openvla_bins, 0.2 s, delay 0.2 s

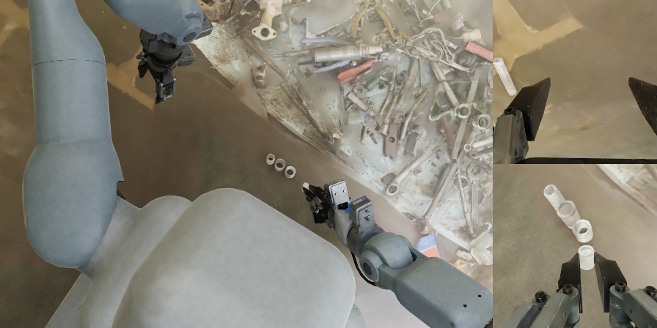R 141 57 1406, -43 -42 80, 89 -35 30, 14. L -214 -167 1363, -30 34 89, 52 84 -14, 69. Camera 1467, 0 -17 -99

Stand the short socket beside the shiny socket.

126 122 140 160 123 109 0 128 128 128 128 128 128 175
